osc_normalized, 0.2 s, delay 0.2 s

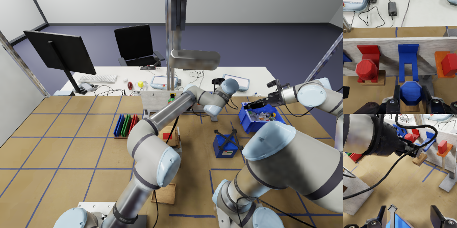R 528 -432 349, 33 66 -67, 67 -67 -33, 63. L 685 -285 260, 61 0 -80, 0 -100 0, 30. Camera -70 -12 926, 68 1 -73, 0 -100 0

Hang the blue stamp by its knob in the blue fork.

[0.001, 0.002, 0.002, 0.000, 0.000, 0.000, -0.43, 0.030, 0.002, -0.001, 0.002, -0.012, 0.001, 1.00]
